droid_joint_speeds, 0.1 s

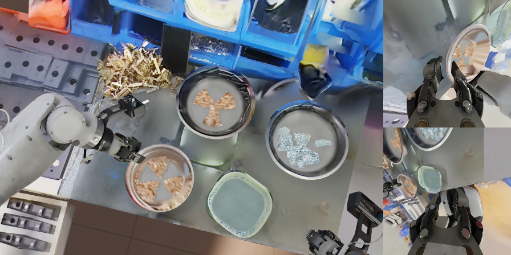R joints -101 -51 90 -141 -43 54 78, 292 -211 155, 40 24 -88, -31 -87 -38, 29. L joints 56 -45 -49 -79 9 -17 -66, 389 215 43, 1 -57 -82, -43 -74 51, 18. Camera 191 26 1021, 30 7 -95, 24 -97 0

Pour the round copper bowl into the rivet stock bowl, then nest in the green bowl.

[0.00, 0.00, 0.00, 0.00, 0.00, 0.00, 0.00, 0.75, -0.01, -0.01, 0.00, 0.01, -0.01, 0.03, -0.02, 1.00]
